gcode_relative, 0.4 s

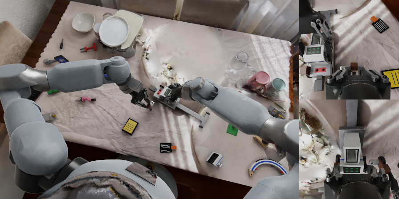R 467 96 79, 3 56 -83, -100 6 0, 66. L 370 137 77, 1 -47 -88, -99 12 -8, 20. Camera 100 -12 1011, 31 16 -94, 46 -89 0

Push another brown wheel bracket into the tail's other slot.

T1 G91 G1 X0.0 Y0.0 Z0.0 A0.0 B0.0 C0.0 S24.4
T2 G91 G1 X8.2 Y-3.7 Z-4.5 A-0.1 B2.0 C1.9 S0.0
